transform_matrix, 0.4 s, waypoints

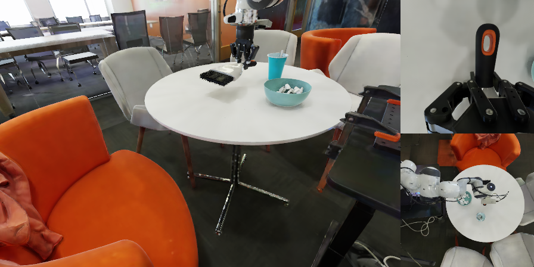R 668 -159 106, 2 -1 -100, -100 9 -2, 36. Camera 186 618 359, 59 -58 -56, -73 -68 -6
matrix: -0.091 -0.996 0.020 0.668 -0.996 0.091 -0.009 -0.159 0.007 -0.021 -1.000 0.106; gripper: 0.036

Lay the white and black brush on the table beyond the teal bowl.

matrix: -0.036 -0.999 0.000 0.679 -0.999 0.036 0.002 -0.155 -0.002 0.001 -1.000 0.052; gripper: 0.000
